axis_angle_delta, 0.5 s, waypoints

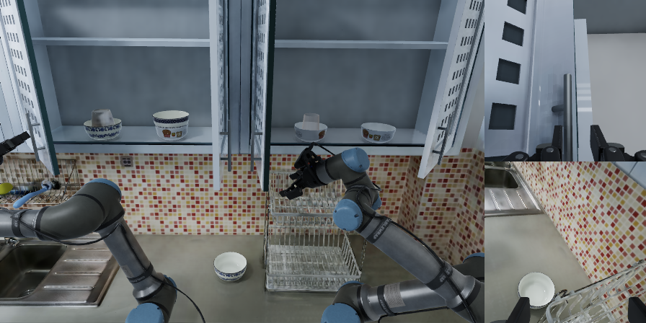R 308 -157 534, 59 59 -55, 80 -48 35, 87. L 171 657 757, 1 -88 47, -100 -1 0, 28. Camera -774 10 1057, 93 -1 -37, -1 -100 0

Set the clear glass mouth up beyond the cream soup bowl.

right position: 13.6 -6.3 14.9; rotation: 0.31 0.14 -0.94 37.2; gripper: 8.8
left position: 0.0 0.0 0.0; rotation: 0.63 -0.74 0.23 0.1; gripper: 2.8
